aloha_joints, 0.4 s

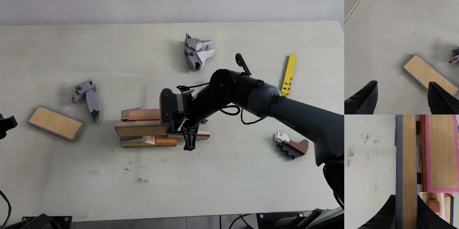R joints 33 103 -63 37 47 -81, 258 -18 119, -3 49 -87, 100 3 -2, 15. L joints 18 49 -35 4 39 -4, 224 383 225, 65 24 -72, 34 -94 -1, 55. Camera 4 0 717, 44 -3 -90, -2 -100 2
[0.306, 0.849, -0.603, 0.069, 0.683, -0.070, 0.56, 0.584, 1.789, -1.102, 0.638, 0.817, -1.410, 0.16]

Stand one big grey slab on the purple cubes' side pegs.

[0.306, 0.849, -0.603, 0.069, 0.683, -0.070, 0.57, 0.585, 1.794, -1.102, 0.639, 0.789, -1.412, 0.00]
